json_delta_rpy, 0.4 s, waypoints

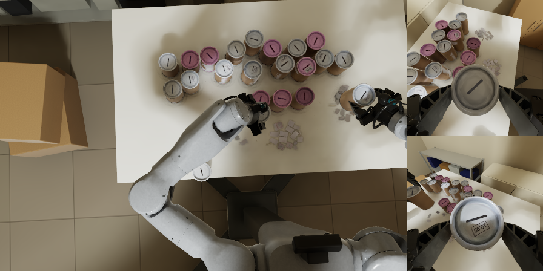R 455 -252 318, 61 35 -71, 51 -86 1, 69. L 432 61 224, 15 -47 -87, -95 -32 1, 70. Camera 253 253 1490, 9 0 -100, -6 -100 0

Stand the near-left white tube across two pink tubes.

{"right": {"position": {"x": 0.0, "y": -0.2, "z": -0.1}, "grip": 0.71}, "left": {"position": {"x": 61.0, "y": -128.0, "z": 29.5}, "rotation": {"roll": -0.5, "pitch": -0.9, "yaw": 0.4}, "grip": 0.72}}
